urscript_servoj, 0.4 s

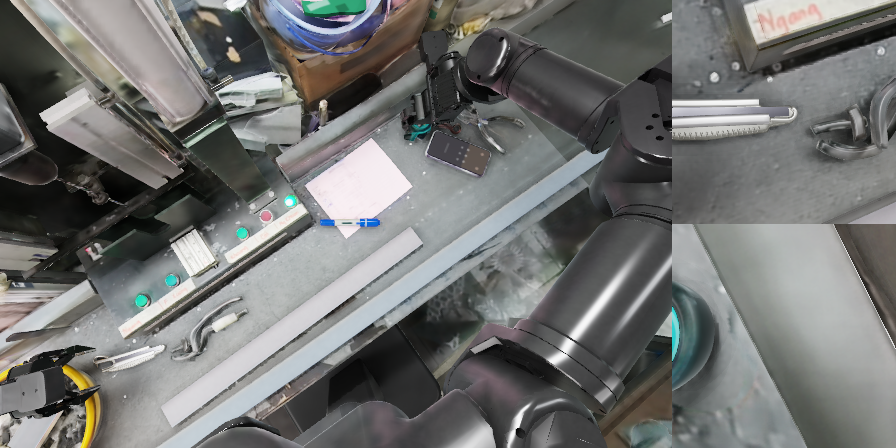R joints 88 -104 -62 -75 -134 48 -33, 410 -544 31, 16 -8 -98, -45 -89 0, 63. L joints 33 112 3 -118 24 3 -51, 330 324 91, -9 -27 -96, -95 32 0, 62. Camera 192 -151 758, 17 -11 -98, -56 -83 0
servoj([1.5332, -1.8164, -1.0761, -1.3143, -2.3356, 0.8379, -0.5684]) # right
rq_move(105) # right
servoj([0.5816, 1.9471, 0.0529, -2.0532, 0.4261, 0.0489, -0.8988]) # left
rq_move(107) # left

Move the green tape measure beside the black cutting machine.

servoj([1.5246, -1.8026, -1.0818, -1.3353, -2.3431, 0.8390, -0.5898]) # right
rq_move(145) # right
rq_move(108) # left
